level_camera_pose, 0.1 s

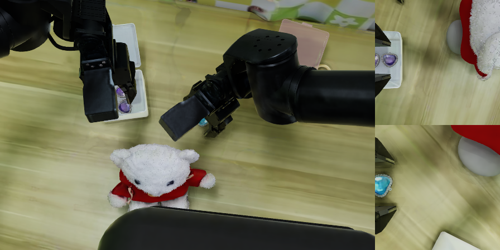R 28 906 154, -23 96 -18, -62 0 78, 57. L -133 812 181, 4 94 -33, -99 0 -12, 38. Camera 920, 0 99 15, 100 0 0
R507726289477596482438500578057 L467703295504594467401500488038

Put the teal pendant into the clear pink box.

R507727288477596482438500579054
